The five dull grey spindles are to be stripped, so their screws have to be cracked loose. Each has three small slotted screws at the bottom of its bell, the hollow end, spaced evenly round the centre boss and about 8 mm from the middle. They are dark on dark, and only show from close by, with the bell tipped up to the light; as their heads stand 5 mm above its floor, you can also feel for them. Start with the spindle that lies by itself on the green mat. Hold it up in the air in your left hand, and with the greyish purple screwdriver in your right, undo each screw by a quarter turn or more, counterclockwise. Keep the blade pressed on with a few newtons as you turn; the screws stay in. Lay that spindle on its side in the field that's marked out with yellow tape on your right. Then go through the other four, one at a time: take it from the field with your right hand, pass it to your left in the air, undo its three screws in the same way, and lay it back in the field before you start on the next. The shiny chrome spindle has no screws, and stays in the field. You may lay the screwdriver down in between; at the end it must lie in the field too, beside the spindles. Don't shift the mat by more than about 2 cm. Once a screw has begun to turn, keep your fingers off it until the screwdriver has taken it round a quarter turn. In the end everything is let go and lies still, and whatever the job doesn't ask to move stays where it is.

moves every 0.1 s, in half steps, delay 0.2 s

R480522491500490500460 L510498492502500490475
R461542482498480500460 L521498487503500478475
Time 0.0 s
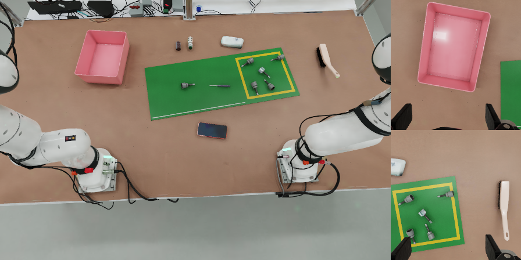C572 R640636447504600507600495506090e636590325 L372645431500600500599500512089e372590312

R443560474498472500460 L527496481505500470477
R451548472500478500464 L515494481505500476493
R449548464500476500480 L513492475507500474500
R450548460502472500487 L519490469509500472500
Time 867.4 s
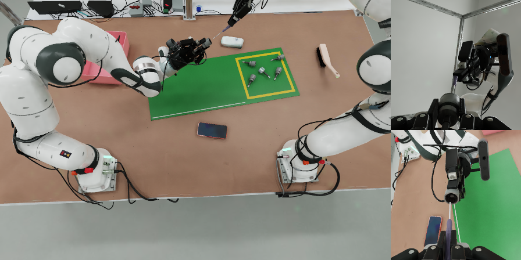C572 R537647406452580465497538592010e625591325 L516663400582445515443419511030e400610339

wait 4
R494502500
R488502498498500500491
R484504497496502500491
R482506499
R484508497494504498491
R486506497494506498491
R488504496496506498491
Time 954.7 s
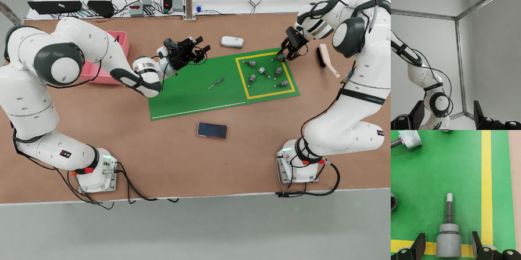C572 R639754452459591489474500597060e644621366 L516663400582445517446416490064e400609338

hold
hold
hold
hold
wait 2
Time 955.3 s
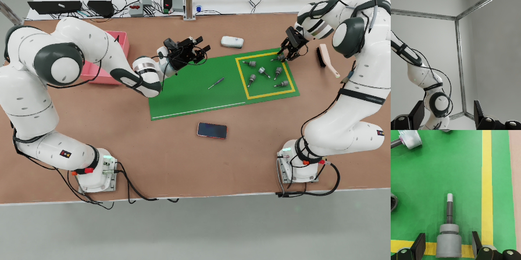C572 R639754452459591489474500596060e644621366 L516663400582445517446416490064e400609338

hold
R500500500500502500460
R500500500500502500460
R500500500500502500460
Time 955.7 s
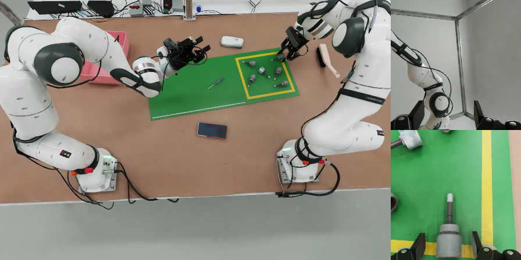C572 R639754452459591489474500596060e644621366 L516663400582445517446416490064e400609338

R500500500500500500460
R500500500500500500470
R500500500500500500470
R500500500500500500470
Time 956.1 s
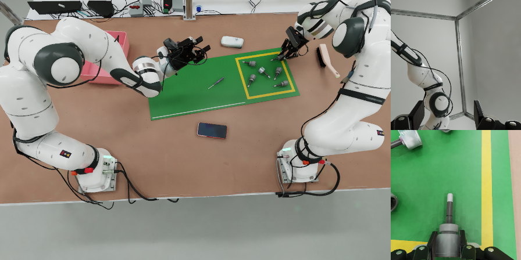C572 R639754452459590489474500597031e644621366 L516663400582445517446416490064e400609338

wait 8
R500454500
R500408500
R494364496
R492332490
R471330473498502492490
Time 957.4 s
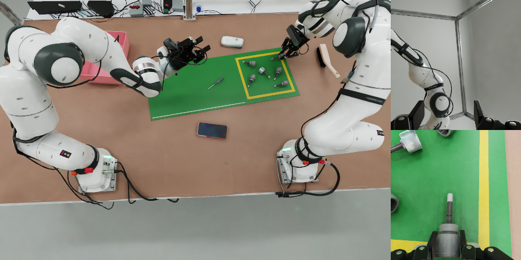C572 R639750453458590489474500596031e644619365 L516663400582445517446416490064e400609338

R452342456499502488490
R425370435499502484490
R405394420499502482490
R398408410499502480490
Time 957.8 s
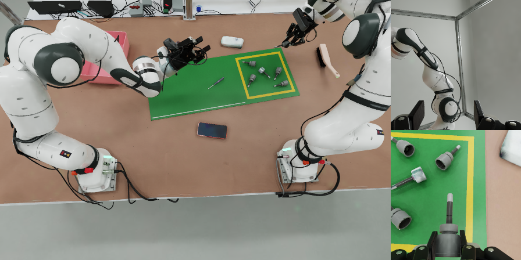C572 R633726454458590491475498597031e641609356 L516663400582445517446416490064e400609338

R400414410501502478490
R402414414505504478490
R403414418505504480490
R405412420507504480490
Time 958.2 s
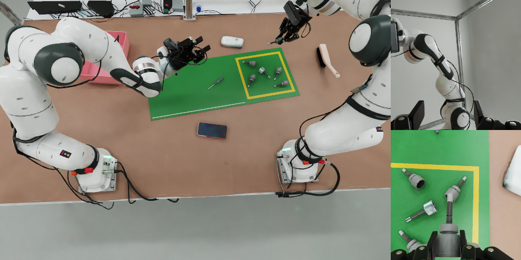C572 R616711445464593490475501597031e635599343 L516663400582445517446416490064e400609338

R407412422507504480490
R407414424507504480490
R407414426507504480490
R409414426507504480490
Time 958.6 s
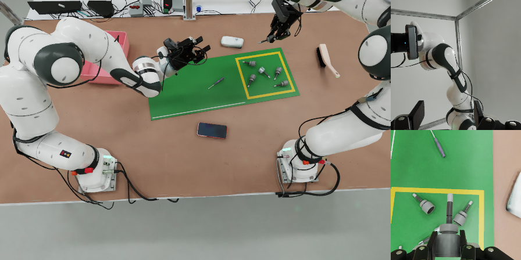C572 R598698436470595491476502597031e632592331 L516663400582445517446416490064e400609338

R409414426505502480490
R411414428505502480490
R411412432507504480490
R411410438507504480490
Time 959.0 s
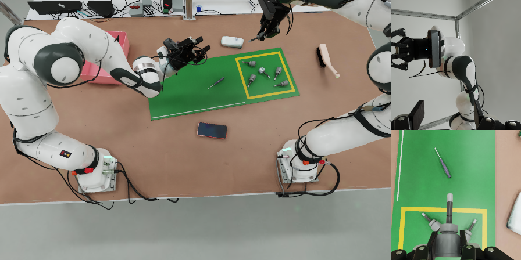C572 R581685427476597493477501597031e630589321 L516663400582445517446416490064e400609338

R408408442507504480490
R406406446507504482490
R406406450507504482490
R406408452507504480490
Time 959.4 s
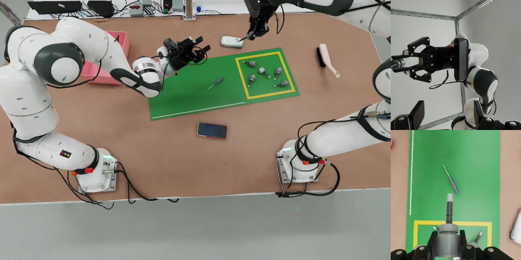C572 R562671415484599495478502598031e628588314 L516663400582445517446416490064e400609338

R406408454507504480490
R409426464507504482490
R413448476507504484490
R428470491506504488490
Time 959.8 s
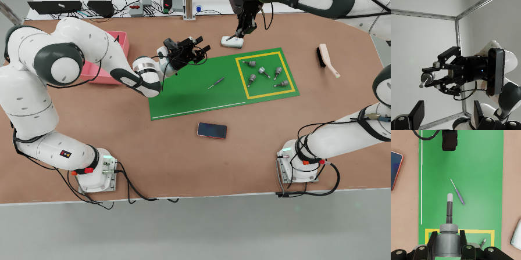C572 R548659406489599496479502598031e626588313 L516663400582445517446416490064e400609338

R436496501504504490490
R444510508504502492490
R450516508504502492490
R466510511504502494490
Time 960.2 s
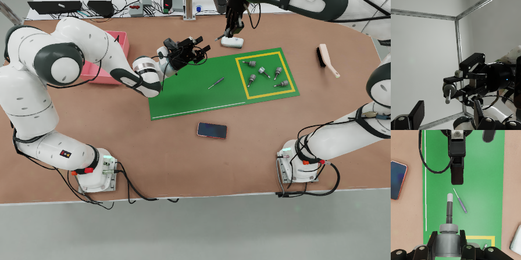C572 R536655402493600497479501598031e622589316 L516663400582445517446416490064e400609338

R470506511506504494490
R476504511506504494490
R476502509506502494490
R476502509506502496490
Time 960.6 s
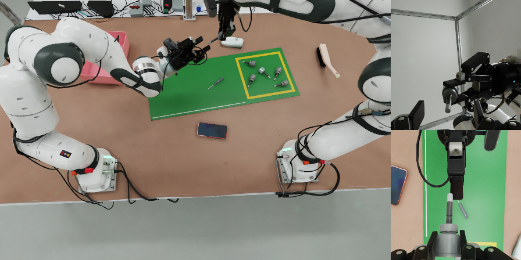C572 R530658401494600496479503598031e619590319 L516663400582445517446416490064e400609338

R478502509506502496490
R480502511508502496490
R480502511508502496490
R480502511508502496490
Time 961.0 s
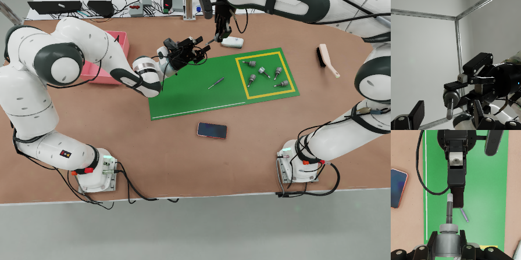C572 R527659400494600495479503598031e618591321 L516663400582445517446416490064e400609338

R483500513508504496490
R487498515508504496490
R491496518508502496490
R493494518508502496490
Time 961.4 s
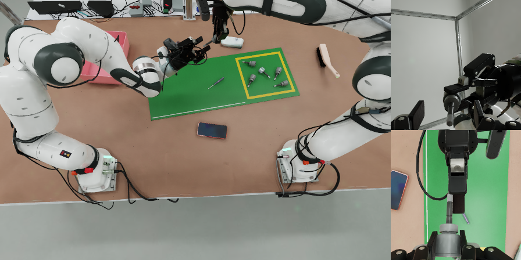C572 R525660399494600495479504598031e617592322 L516663400582445517446416490064e400609338

R495494516508502496490
R495494514508502496490
R496496510506502498490
R496498506
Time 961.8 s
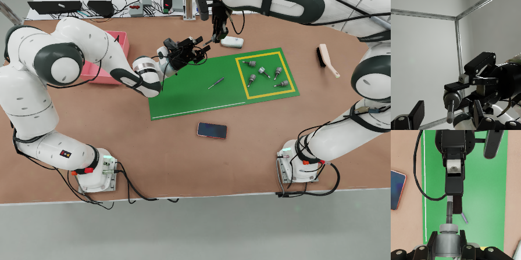C572 R525660400495600496480503598031e616592322 L516663400582445517446416490064e400609338

R498500504
hold
hold
hold
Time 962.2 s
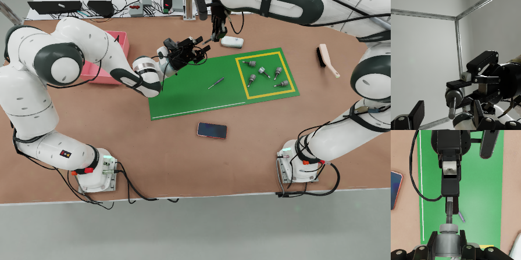C572 R524659401496600498480501598031e616592322 L516663400582445517446416490064e400609338

hold
R492512500
R484522497
R484522497
R482522495
R482520495
R482514495
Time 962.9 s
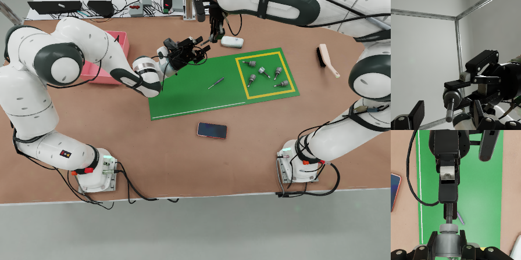C572 R522661401495600499480500598031e615593323 L516663400582445517446416490064e400609338

R486510495
R488508496
R488506498
R486508497
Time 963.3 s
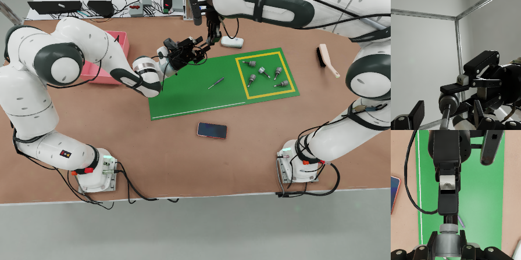C572 R520664401495600499480501598031e614593324 L516663400582445517446416490064e400609338

R484508497
R486508497
R490504500
R496502500
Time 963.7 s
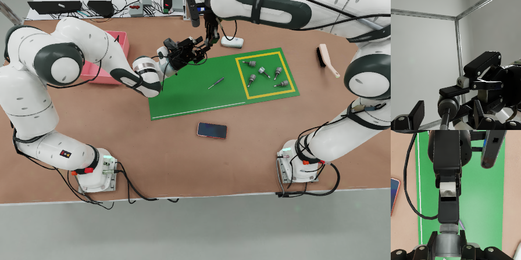C572 R518665400495600499480500598031e613594325 L516663400582445517446416490064e400609338

hold
hold
hold
L500500500500500500460
L500500500500500500460
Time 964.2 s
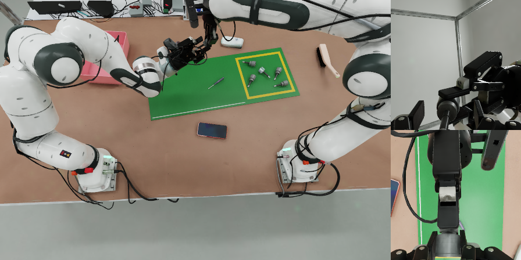C572 R517666400495600499480501598031e612594325 L516663400582445517446416490064e400609338

L500500500500500500460
L500500500500500500460
L500500500500500500469
L498500500500500500471
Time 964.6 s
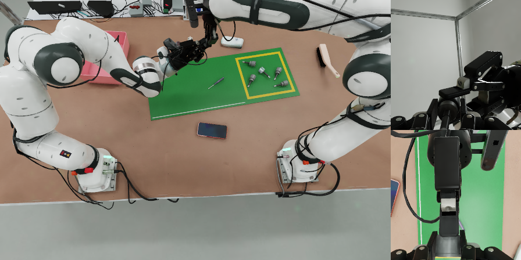C572 R517666400495600499480500598031e612594325 L516663400582446517447416490030e400609338

L498500500500500500471
L498500500500500500471
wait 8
R500500500500500500530
R500500500500500498530
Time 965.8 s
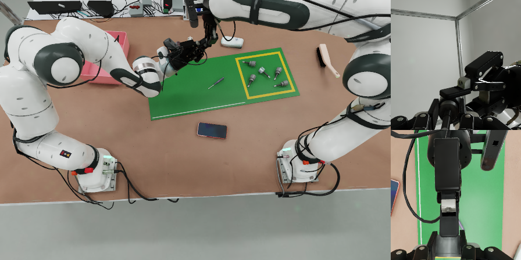C572 R517666400495600499480500598031e612594325 L516663400582446517447416490029e400609338

R500500500500500498530
R500500498500500500521
R498500498500500500508
L502500496
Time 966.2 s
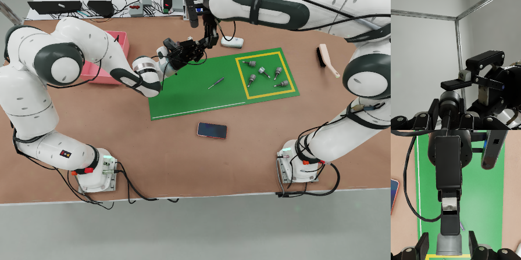C572 R517666400496600499480500598057e612594325 L515663400582446517447416489029e400609338

L502500496
L502500496
L502500496
L502498496
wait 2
R514490503498500506500
R526482505497500514500
R538478508495500524500
R546476506493498534500
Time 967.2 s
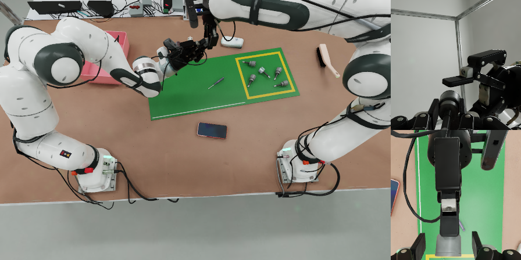C572 R517665400495600499481500598060e613594325 L516663400582446517447416490029e400609338

R546486500492498542500
R540496492492498548500
R533506485492498552500
R529514483494500552500
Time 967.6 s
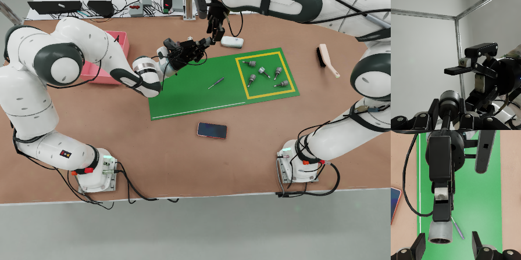C572 R520663403481598494481502598060e617592322 L516662400582445517446416489029e400609338

R527516485494500554500
R526518489494502554500
R528516491496502552500
R528516495496504552500
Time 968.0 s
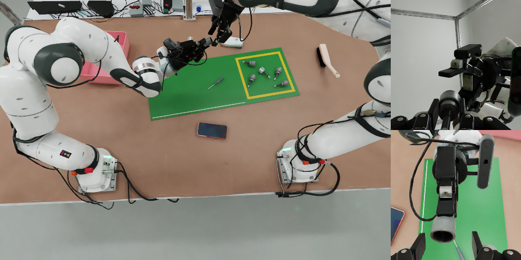C572 R520664402456589488479503598060e623589317 L516662400582445517447416490029e400609338

R526514495496504552500
R526512495496506552500
R524510497496506552500
R524508499498506552500
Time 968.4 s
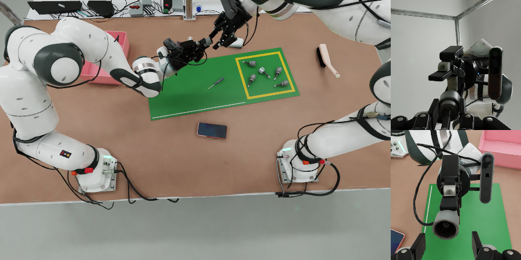C572 R521667401435574482478504597060e626588315 L516662400582445517447416490029e400609338

R520510499496506552500
R516512497496506552500
R516508501498506538500
R510510504499506530500
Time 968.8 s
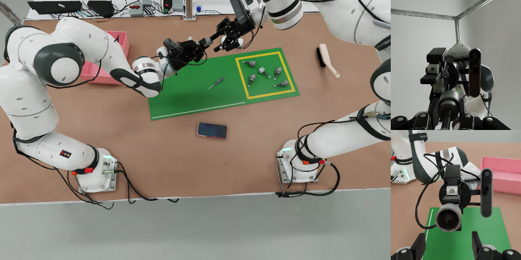C572 R521669400418554480478503597060e627588315 L516662400582445517447416490029e400609338

R502508506499506524500
R498506506499506524500
R498508508499506524500
R500510510499508524500
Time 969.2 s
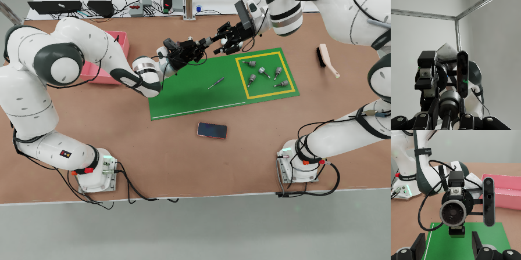C572 R520670399412542478477502597060e626588318 L515662400582445517447416489029e399609338

R503510512501508520500
R509506512501508514500
R513502513504508510500
R515496513504508508500
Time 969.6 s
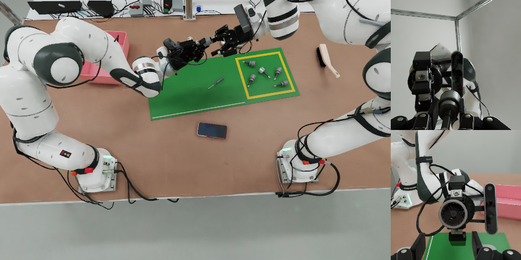C572 R518672398408533477477503597060e625589321 L515662400582446517447416490029e399609338

R517496513504508508500
R517496513504508506500
R518498511504506506500
R514498505502504504500
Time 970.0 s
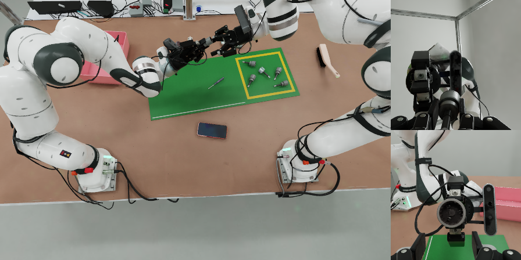C572 R518672399408532478478502597060e625590321 L516663400582446517447416490029e399609338

R508496498
R502496494
R500494494
R498494494
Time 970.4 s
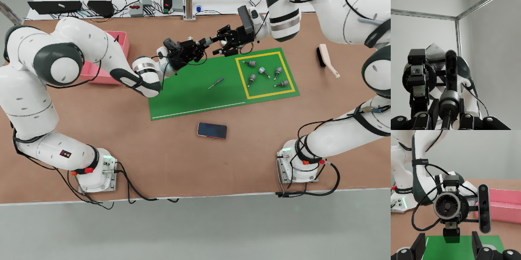C572 R520673401406530481480501598060e626589321 L516663400582446517447416490029e399609338

R498496496
hold
R498502498
R496504500
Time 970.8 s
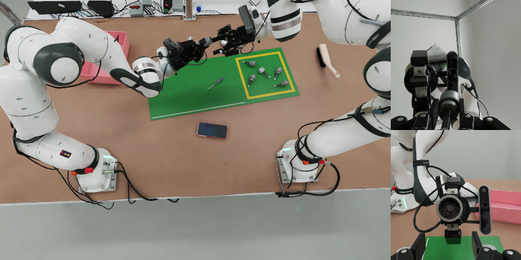C572 R520671400406530481480500598060e626589320 L516663400582446517447416490029e399609338

R496504500
R496502500
R498502502
R498502502
R498502502
R498502502
R498502502
R498502504
R498502504
R500502504
R504496504503502482516
R508488506505502466516
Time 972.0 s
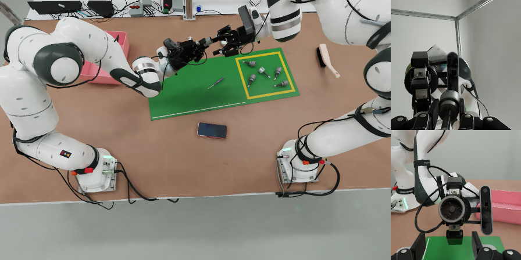C572 R520672399406530480480500598060e626589320 L516663400582446517447416490029e399609338

R512478502510500452515
R514462501512500446500
R516456501514500445500
R520460503514500445500
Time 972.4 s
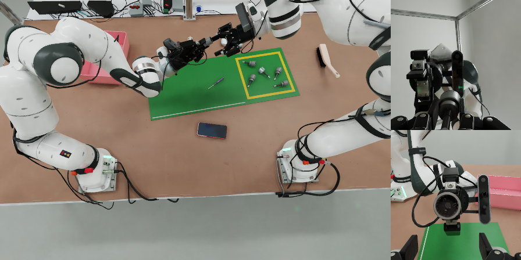C572 R521672400412544482481502598077e626588317 L516663400582446517447416490029e399609338

R522468505512500444500
R520474509512500444500
R517478513512500444500
R515478515512500444500
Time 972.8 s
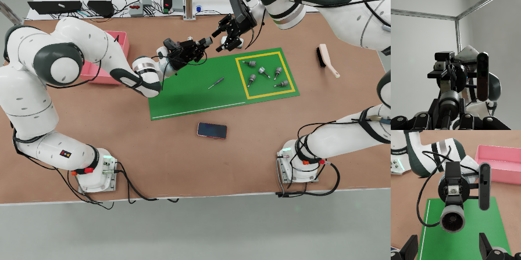C572 R523666400428568486482502598077e628587310 L516663400582446517447416490029e399609338

R515478513510500444500
R515478513508498444500
R515480515508498444500
R513484521508500444500
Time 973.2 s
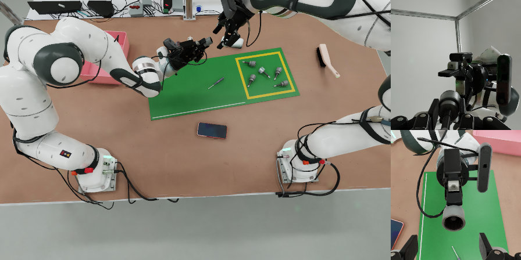C572 R524662399449586492483500599077e627587309 L516663400582446517447416490029e399609338

R509488524506500442500
R507490526506500442500
R501498528504500454500
R495504530503502466500
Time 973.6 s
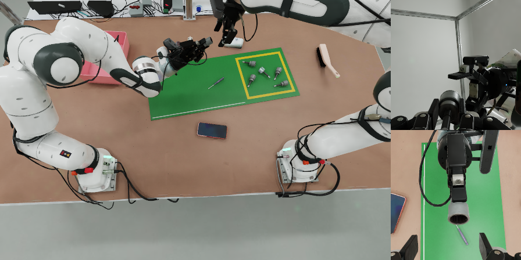C572 R526658398478597497483499599077e623588313 L516663400582446517447416490029e399609338

R495512530503502476500
R497514528503502478500
R495516522503502482500
R491516518501500486500
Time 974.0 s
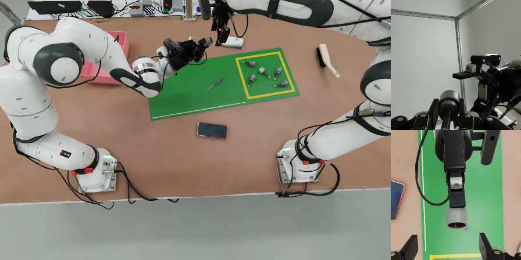C572 R523659399489599498483500599077e619590319 L516663400582446517447416490029e399609338

R489518518500500490500
R491516518500500490500
R495516520502502490500
R495514520502502490500
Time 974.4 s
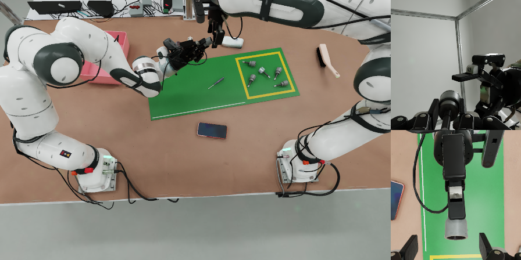C572 R520661398491600498483501599077e616591321 L516663400582446517447416490029e399609338

R495512520502502490500
R495512522502500492500
R497512522502500492500
R503510524504500492500
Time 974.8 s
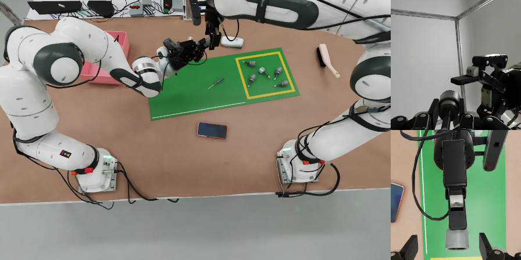C572 R517663398491600497483501599077e615592322 L516663400582446517447416490029e399609338

R507508524504502492500
R509504524504502492500
R509504524504502492500
R509504526504500492500
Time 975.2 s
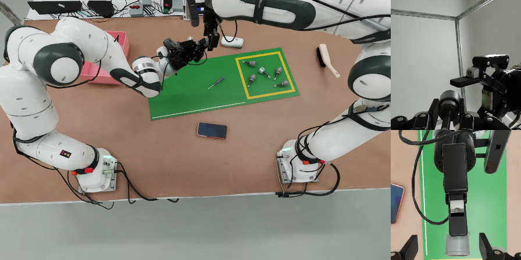C572 R516664397492600497483502599077e614593323 L516663400582446517447416490029e399609338

R509504524504500492500
R507504520502500494500
R505502512
R504500504
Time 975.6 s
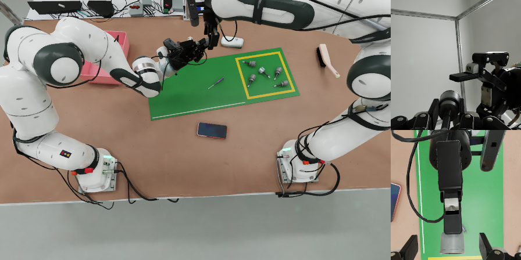C572 R517664399493600499483500599077e614593324 L516663400582446517447416490029e399609338

R504498500
R504498498
R504498498
R504498498
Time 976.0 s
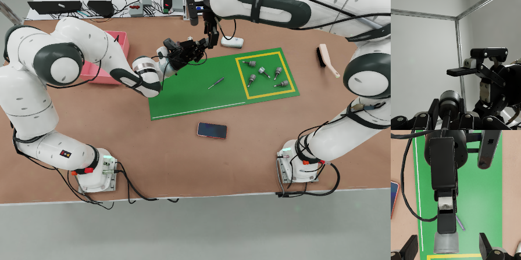C572 R517664401495600499483500599077e613594325 L516663400582446517447416490029e399609338

R504500498
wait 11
R502500498500500500460
R502500498500500500460
R502500498500500500460
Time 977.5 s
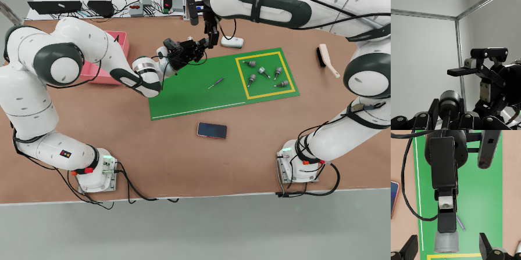C572 R517664401495600499483500599076e613594325 L516663400582446517447416490029e399609338

R500500498500500500460
R500500500500500500460
R498500500500500500466
R498500500500500500470
